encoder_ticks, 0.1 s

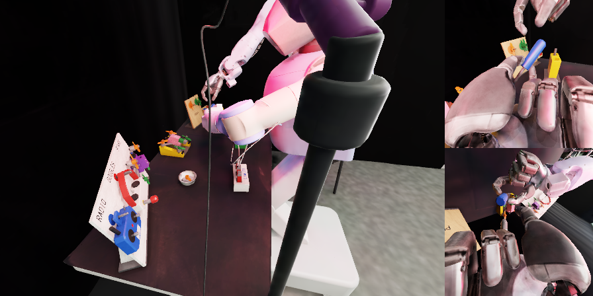R joints 154 -35 -90 110 -10 -14 9, 458 -216 224, 1 60 -80, -88 40 28, 34, tips -53 -67 200, -49 -109 200, -28 -75 101, -8 -76 93, 11 -84 84. L joints 77 -16 -11 76 71 -14 -18, 454 -177 159, 37 -89 27, -48 -43 -76, 20, tips -46 81 193, -45 110 193, -28 79 96, -7 80 91, 13 87 82. Camera 236 816 597, 12 -82 -55, -99 -15 0
3805,1655,1023,3304,1931,1888,2150,34,-53,-67,200,-49,-109,200,-28,-75,101,-8,-76,93,11,-84,84,2928,1863,1923,2907,2855,1884,1839,20,-46,81,193,-45,110,193,-28,79,96,-7,80,91,13,87,82

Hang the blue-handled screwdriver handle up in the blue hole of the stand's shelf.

3806,1639,1017,3313,1936,1868,2155,36,-53,-67,200,-49,-109,200,-28,-74,101,-8,-76,93,11,-84,84,2917,1866,1936,2905,2875,1886,1846,4,-46,81,193,-45,110,193,-28,79,96,-7,80,91,13,87,82
